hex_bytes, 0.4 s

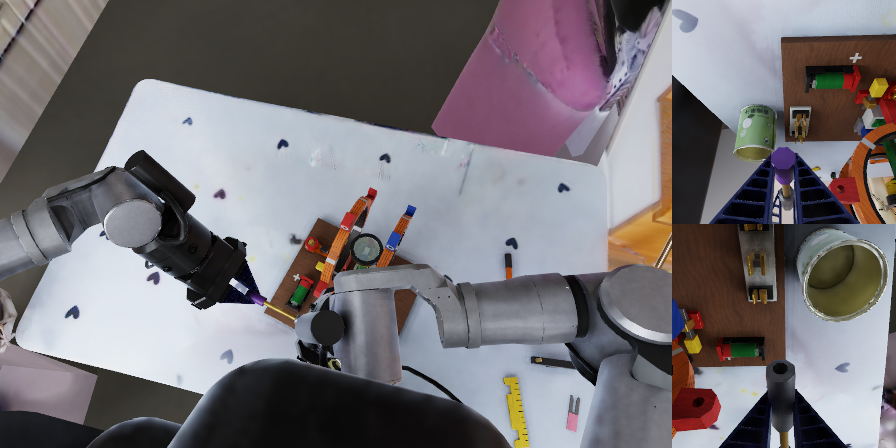R -42 752 111, -20 97 11, -46 1 -89, 17. L -147 755 163, 43 87 -23, 46 0 89, 16. Camera 915, 0 93 37, 100 0 0

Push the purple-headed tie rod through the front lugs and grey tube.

85E8027ED800800800FFF85E8047CE800800800FFF
